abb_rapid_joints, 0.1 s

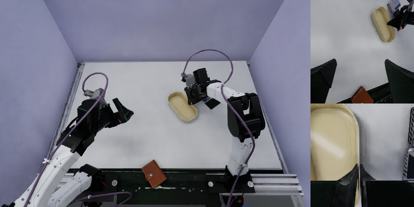R joints 14 116 80 -26 -13 -13, 428 -158 27, 38 34 -86, 53 -84 -10, 2. L joints -21 46 43 -27 5 -39, 247 171 210, 78 -39 -50, -4 -82 57, 86. Camera -124 9 885, 53 3 -84, 1 -100 -2
T_ROB_R: MoveAbsJ [14.5,116.4,80.2,-26.3,-13.2,-12.7], vmax, fine, tool0;
T_ROB_R: g_MoveTo 1.7;
T_ROB_L: MoveAbsJ [-20.9,46.0,43.3,-27.4,4.7,-38.6], vmax, fine, tool0;
T_ROB_L: g_MoveTo 86.2;

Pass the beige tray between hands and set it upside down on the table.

T_ROB_R: MoveAbsJ [14.2,113.3,82.9,-30.7,-14.8,-13.7], vmax, fine, tool0;
T_ROB_R: g_MoveTo 0.0;
T_ROB_L: MoveAbsJ [-21.9,49.3,37.8,-14.4,6.7,-41.9], vmax, fine, tool0;
T_ROB_L: g_MoveTo 85.3;
